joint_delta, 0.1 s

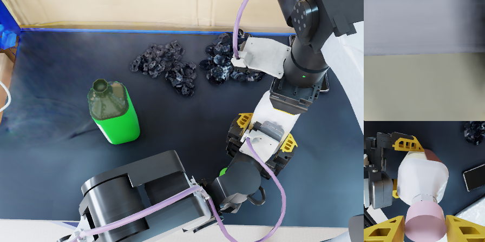R joints 15 94 100 -92 0 -54, 283 -154 233, 6 1 -100, 93 -36 5, 34. L joints -65 120 38 71 -33 -5, 273 -146 81, 84 -52 -16, -53 -85 -1, 76. Camera 1 -2 815, 37 4 -93, 1 -100 -4

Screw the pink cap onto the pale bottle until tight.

R500513494501500424488 L500500500500500500493
